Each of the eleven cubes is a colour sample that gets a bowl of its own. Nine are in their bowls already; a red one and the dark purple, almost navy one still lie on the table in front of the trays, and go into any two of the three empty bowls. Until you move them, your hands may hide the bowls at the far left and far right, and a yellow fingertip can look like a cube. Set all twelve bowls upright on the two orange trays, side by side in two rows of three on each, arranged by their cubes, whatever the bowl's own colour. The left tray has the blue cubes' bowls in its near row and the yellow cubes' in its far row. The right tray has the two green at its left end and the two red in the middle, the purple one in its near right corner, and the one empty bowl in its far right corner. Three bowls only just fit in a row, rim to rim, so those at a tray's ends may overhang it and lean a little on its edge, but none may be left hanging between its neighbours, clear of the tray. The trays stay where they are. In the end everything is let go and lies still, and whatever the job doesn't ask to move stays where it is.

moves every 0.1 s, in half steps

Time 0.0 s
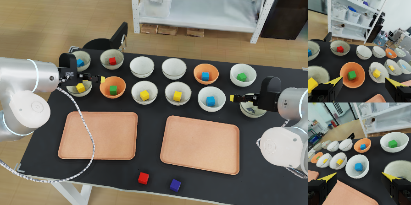C555 R580696395454562563588539527085e632597262 L443691412558560556582460458085e350612290

R511500495496506502460 L512504497496494499460
R523498491492514503460 L522506495492488499460
R542496483485528506460 L543512491486478498460
R552492477477538509473 L555514489479466497475
R554490477475544507486 L565518484474464499487
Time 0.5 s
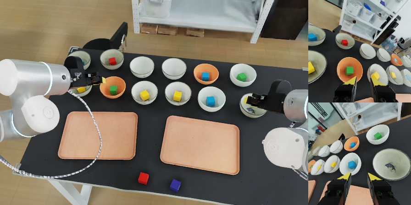C555 R589697391464569563588548498027e626591259 L450694410548566558585450487028e362605292

R552484481475546507500 L565514486474462501500
R546486480473546507500 L561508488474462503500
R546484484473548507500 L559510487474462503500
R545482488474546505500 L555506489476462503500
R545480490476546505500 L553508487474462501500
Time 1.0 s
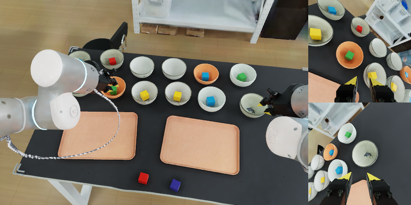C555 R601697385482582554570549448025e607580255 L462698407528580553578448536026e392590291

R547480490475546507500 L551508490474460501500
R549482490475548507500 L551508492474460501500
R554478493475548507500 L554512493476460501500
R555480489475546507500 L552512496476460499500
R559478491477546507500 L554520495474460499500
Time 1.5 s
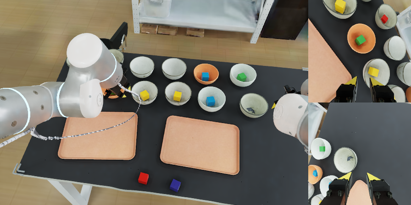C555 R612697379493594534534534412025e595577255 L473703404514592537550462577026e419586287

R563480488477544507500 L554524499474460499500
R554482493484530504500 L555538503478466501500
R544484499492520503500 L553550505482470500500
R524496497496510500500 L535552508490484501500
R512498501 L517550510
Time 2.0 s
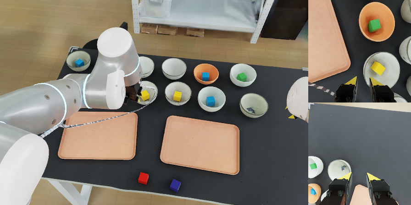C555 R621694377496597525514525404025e592577256 L484712405507597524528475593026e436592290

L505532505
L502514500
hold
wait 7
L505514505
L507526511
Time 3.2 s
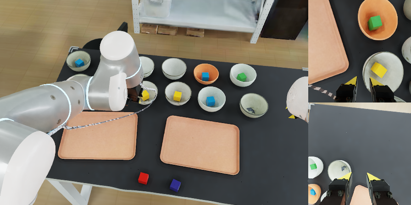C555 R621694377496597525514525404025e592577257 L485715406507597524527475593026e437594293

L507544511
L505554511
L503550508
L502540504
L502520502498502500475
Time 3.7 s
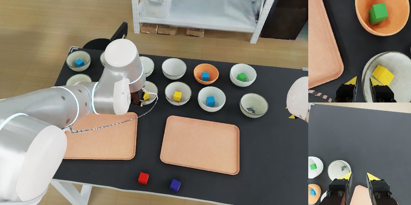C555 R621694377496597525514525404025e592577257 L486725408507597524528475593019e439599298

L500508500500502500475
L500502502500500500489
L500502498498500500494
L500502498500500500494
L498502498500500500494
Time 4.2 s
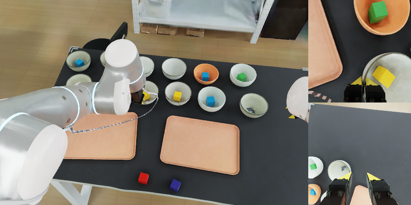C555 R621694377496597525514525404025e592577257 L486725409507597524528475593007e439599298

L498486496
L498470498
L483444492
L468424486
L439428467
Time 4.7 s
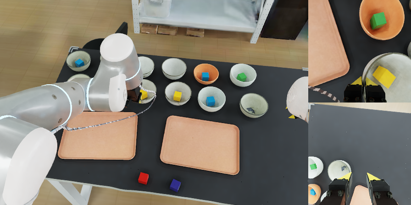C555 R621694377496597525514525404025e592577257 L482717405507597523528476593007e435594293

L420440454
L399462436
L390474429
L386486424
L385492422
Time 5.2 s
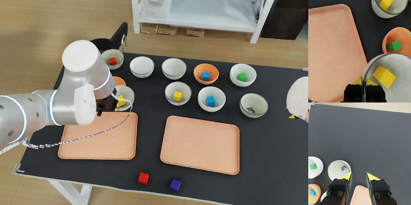C555 R621694377496597525514525404025e592577257 L459711389507597524529475592007e419583281

L394500427
L401508430
L431514450
L458518471
L482512488
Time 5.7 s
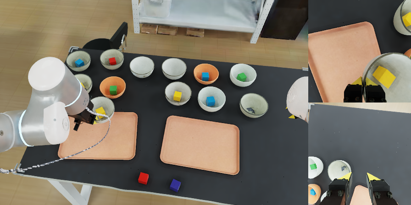C555 R621694377496597525514525404025e592577257 L442714377507597524528475593007e407579274

L491506495
hold
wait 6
L498514500
L498528500
L499544494
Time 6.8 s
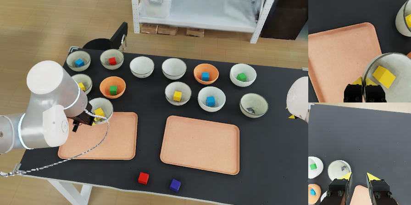C555 R621694377496597525514525404025e592577257 L441717378507597525528474592007e406580276

L501550494
L501542494
L501530494
L501516496498500500519
L502508498498500500519
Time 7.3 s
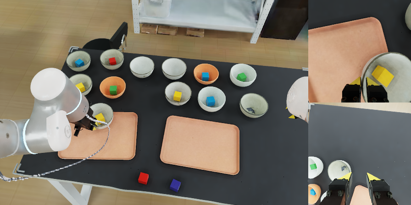C555 R621694377496597525514525404025e592577257 L441724377507597524528475593018e406583281

L504504498500500500513
L504502498
L504504498
L504504498
L502504498
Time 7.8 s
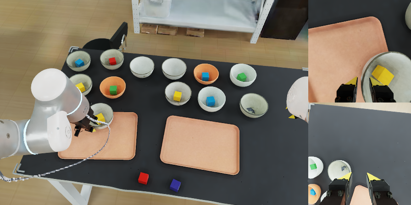C555 R621694377496597525514525404025e592577257 L441724377507597524528475593025e406582280

L499486494
L497472492
L493442493
L489424493
L473428526504496500500
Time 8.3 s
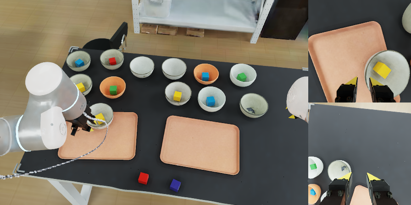C555 R621694377496597525514525404025e592577257 L440715374507597522528477593025e405579274

L459444556504494500500
L441472590502490500500
L429492612502486500500
L424510620500482502500
L428518618500484502500
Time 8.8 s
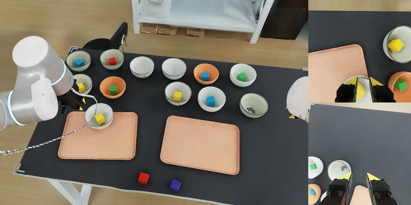C555 R621694377496597525514525404025e592577257 L426711396506597523519476595025e405583281

L433520611500486502500
L434520605500488502500
L451516579500492502500
L468510552
L487506526
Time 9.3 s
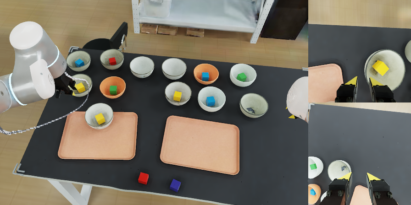C555 R621694377496597525514525404025e592577257 L415715414503597523512477597025e406591295

L496500513
hold
hold
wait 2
L500512504
L501526506
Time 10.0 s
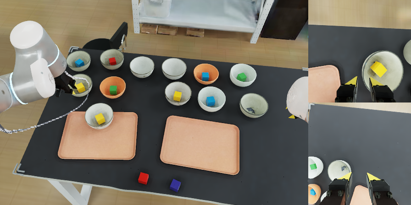C555 R621694377496597525514525404025e592577257 L415716416503597523512476596025e406592296

L501546510
L501556512
L501548508
L500536504
L499516504500500500475
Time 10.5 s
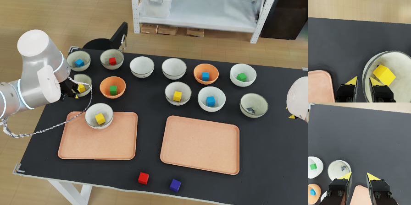C555 R621694377496597525514525404025e592577257 L415725418503597523512477597018e407597302

L500506502500500500475
L500500502500498500489
L500500502500500500494
L500500500500500500494
L498500500500500500494
L498486500
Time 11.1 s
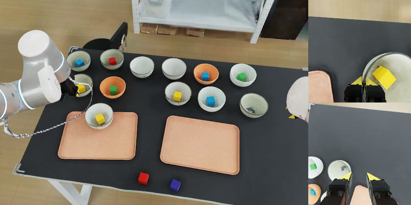C555 R621694377496597525514525404025e592577257 L415726418503597523512477597007e407596302

L500472498
L498452482
L496436468
L496444432
L494456406
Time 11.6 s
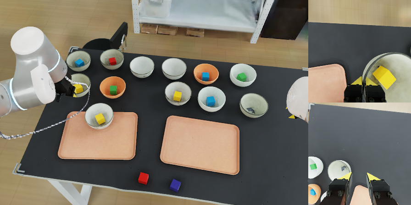C555 R621694377496597525514525404025e592577257 L415717409503597523512477597007e405589292

L495476382
L496486373
L499494375
L500496383
L500496417
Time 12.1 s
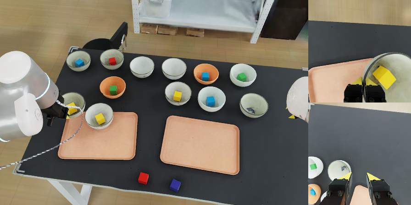C555 R621694377496597525514525404025e592577257 L415715381503597523512477597007e399580274

L499498446
L499496476
L499498490
L498496500
L498496500
L498496500
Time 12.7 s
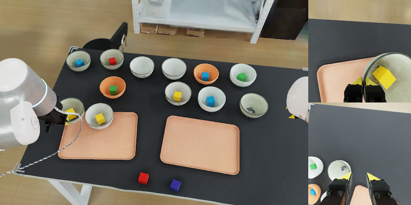C555 R621694377496597525514525404025e592577257 L415715376503597523512477597007e397579270

hold
hold
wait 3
L498516500
L498530500
L500546496
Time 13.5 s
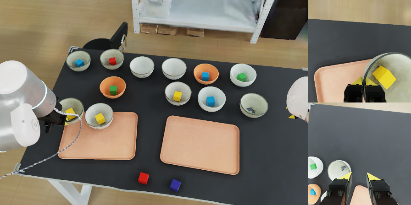C555 R621694377496597525514525404025e592577257 L414717377503597524512476596007e396579272

L501550496
L503542496
L503530496
L504516498500500500519
L504508498500500500519
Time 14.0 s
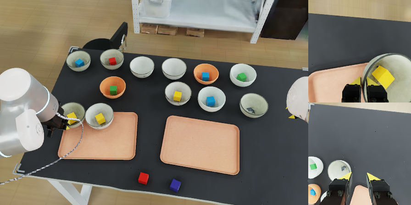C555 R621694377496597525514525404025e592577257 L414723377503597524511476596018e396582277

L503506496498502500513
L504506498
L502504500
L502504500
hold
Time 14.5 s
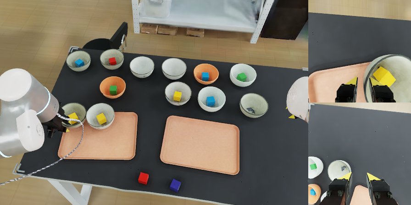C555 R621694377496597525514525404025e592577257 L414724377503597523512476596025e396581277

L501484496
L499466492
L503436492
L507418491
L541426509
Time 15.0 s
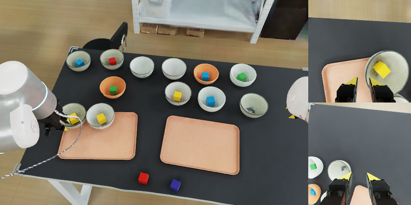C555 R621694377496597525514525404025e592577257 L416714374503598522511478597025e398578269

L571444523506504499500
L609474533504510500500
L632490538502510502500
L644504541500512502500
L642510543500514502500
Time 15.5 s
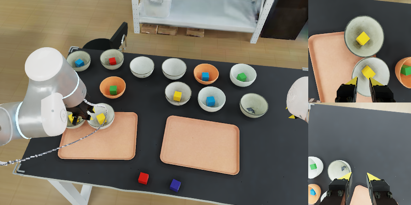C555 R621694377496597525514525404025e592577257 L443709382505597524517476596025e411579272

L640514541500514502500
L640514541500514502500
L640514541500514502500
L640512543502512500500
L640512543502512500500
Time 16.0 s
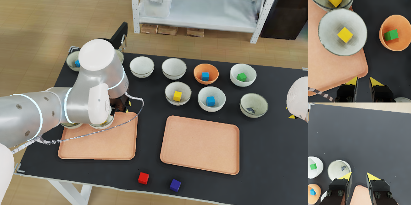C555 R621694377496597525514525404025e592577257 L476711392507597523526475593025e429586283

L640514543500514502500
L641514545502512502500
L641512545502510500500
L636514540500510500500
L630514542502510502500
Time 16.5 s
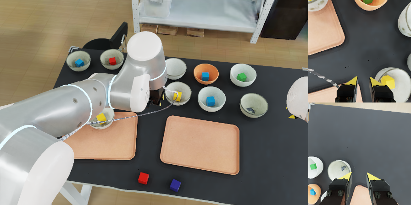C555 R621694377496597525514525404025e592577257 L508713402509597522534476591025e446597291

L597510532502506502500
L565510520
L530506512
L509504505
L500502502
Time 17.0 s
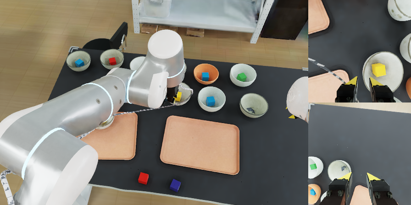C555 R621694377496597525514525404025e592577257 L520714406509597523536475590025e453604295

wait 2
L500512504
L503524506
L505544509
L507556511
L505550507
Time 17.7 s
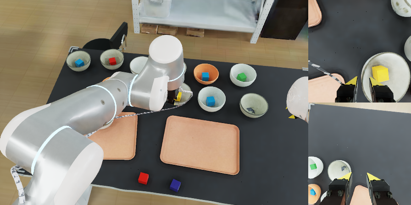C555 R621694377497597525514525404025e592577257 L520722408509597523535475590025e455608298

L502538504
L502518504500502500476
L502506502500502500476
L502500502502500500489
L502500500500500500495
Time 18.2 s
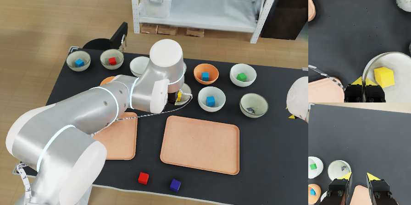C555 R621694377497597525514525404025e592577257 L521725409509597523536475590006e455610300

L500500498500500500495
L500500500500500500495
L500484498
L498468498
L476450487
L451438480
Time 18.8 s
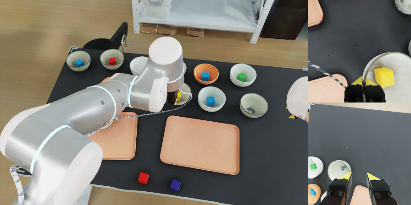C555 R621694377497597525514525404025e592577257 L519721406509597522536476590006e453606297

L419444462
L397456448
L381474434
L376482429
L376488429
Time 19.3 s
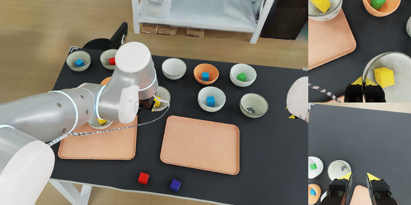C555 R621694377497597525514525404025e592577257 L494715392509597523537475589006e437591287

L378490428
L385494432
L389494435
L420496454
L446498470
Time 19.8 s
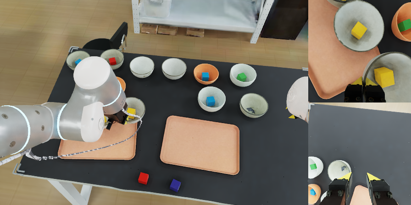C555 R621694377497597525514525404025e592577257 L471715378509597523536475590006e421582279

L474496487
L489496495
L496494500
L498496502
L496496502
L496498502
hold
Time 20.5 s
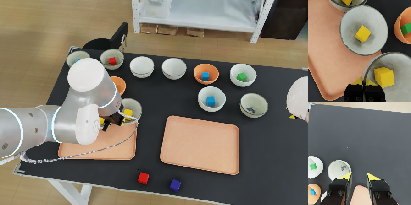C555 R621694377497597525514525404025e592577257 L469715377509597523536475590006e418581278

hold
hold
L500514500
L502528500
L503544496
L505552493
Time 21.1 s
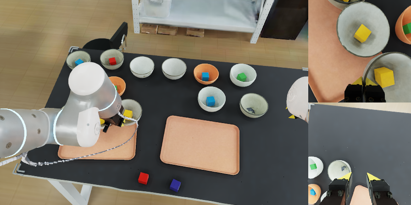C555 R621694377497597525514525404025e592577257 L469719378509596525536474590006e419583280

L503542494
L503532492
L501518496498500500520
L501510496498500500520
L503506496500500500514
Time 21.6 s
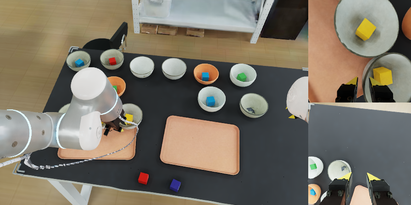C555 R621694377497597525514525404025e592577257 L469723377509597524536474590024e420585284

L503506496
L503508494
L503506496
L502504498
L499486494
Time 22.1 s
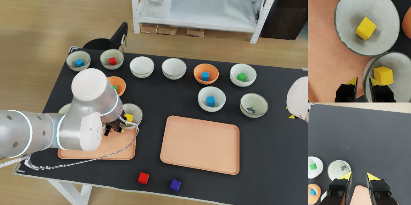C555 R621694377497597525514525404025e592577257 L469724377509597524536475590025e419584283

L497466490
L489436495
L482416500
L458426537504496498500
L441442574504494498500
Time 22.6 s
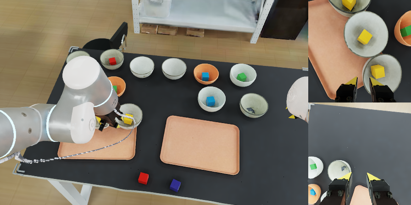C555 R621694377497597525514525404025e592577257 L465712377509597522536476590025e416581276

L416472603502490500500
L406490621502486500500
L401502625502484500500
L399510625502486502500
L400512623500486502500
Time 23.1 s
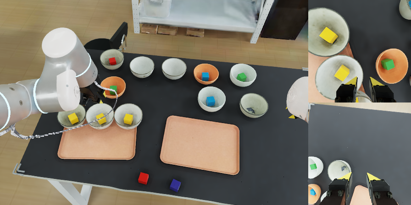C555 R621694377497597525514525404025e592577257 L445710404508597523528476593025e412587288

L400512623500484500500
L401512625500484502500
L401512625500486502500
L403512625502488502500
L401512625502488502500
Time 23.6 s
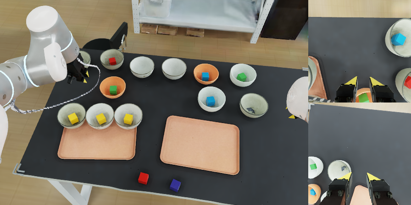C555 R621694377497597525514525404025e592577257 L423713432505597523517477596025e410600305

L406512619500490502500
L412512618502490502500
L432508589502494502500
L453508560
L478504533
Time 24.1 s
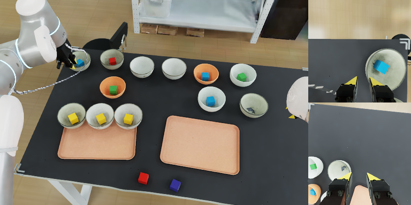C555 R621694377497597525514525404025e592577257 L407715452504597522512477597025e407615318

L492500515
hold
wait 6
L500512504
L499526508
L499546510
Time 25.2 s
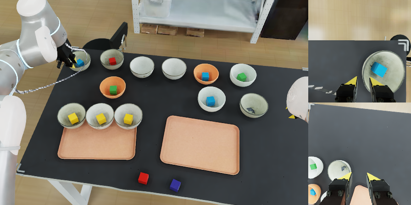C555 R621694377497597525514525404025e592577257 L407717454504597523512476596025e407618320

L499558512500498502500
L499550510
L503536506
L501516506500500500475
L500504502500500500475
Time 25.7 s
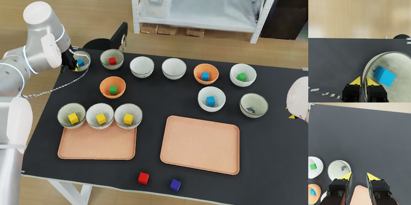C555 R621694377497597525514525404025e592577257 L407726456503597523512477597010e407623324

L498500502500500500489
L498500500500500500493
L500500500500500500493
L500500500500500500493
L500484500
L500468500
L499432494
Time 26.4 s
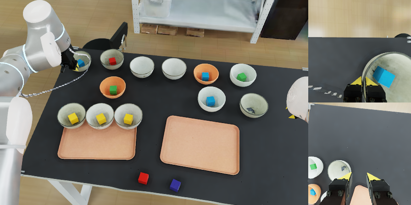C555 R621694377497597525514525404025e592577257 L408724455503598521512478597008e407621322

L495404493
L495396476
L497408458
L499428430
L501440413
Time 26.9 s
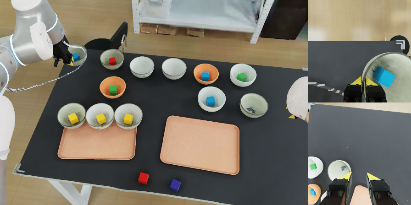C555 R621694377497597525514525404025e592577257 L408706445502597523513477597008e406606311

L504458389
L507470376
L509484364
L509488360
L510492356
